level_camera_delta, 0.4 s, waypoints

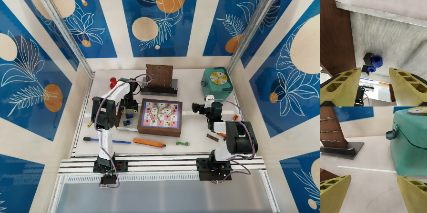R 270 883 532, -21 42 88, 98 13 17, 93. L -213 904 480, -10 97 -20, 99 12 8, 57. Camera 973, -1 87 50, 100 1 0

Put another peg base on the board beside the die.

R500500500500500500500 L498489497504499501501
